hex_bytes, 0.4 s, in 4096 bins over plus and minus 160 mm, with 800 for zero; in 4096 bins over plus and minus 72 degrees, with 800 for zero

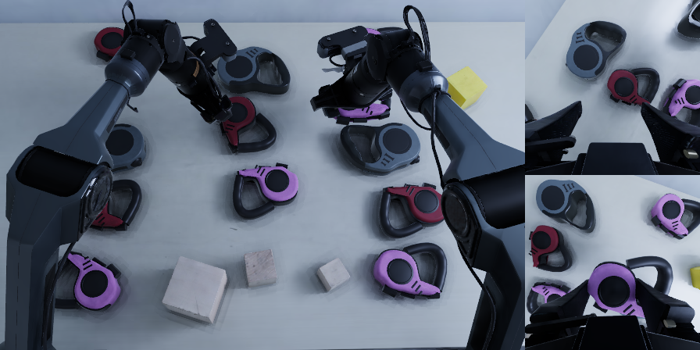R 164 738 468, -10 96 25, 94 1 35, 75. L -83 758 494, 28 94 19, 56 0 -83, 99. Camera 851, 2 92 40, 100 -2 0

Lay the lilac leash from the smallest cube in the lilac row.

929B7CA9C7AD80C912A82800800800800800800000
